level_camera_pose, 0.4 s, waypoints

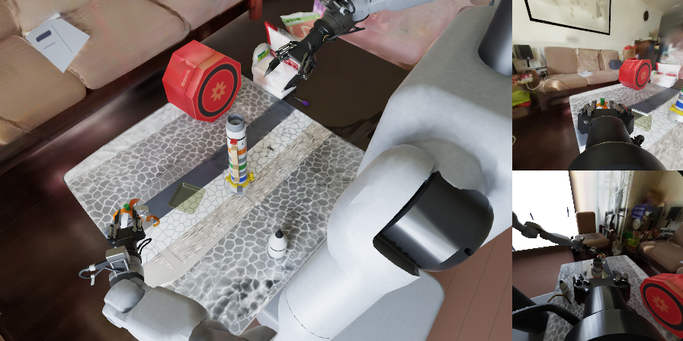R 52 588 707, -70 52 -49, -57 1 82, 76. L -370 846 459, -29 25 92, 95 1 30, 35. Camera 992, 0 82 58, 100 0 0
R513647427430552451443501582076 L408712365471525592595501530035

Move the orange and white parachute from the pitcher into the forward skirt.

L407713367470525592595501530029
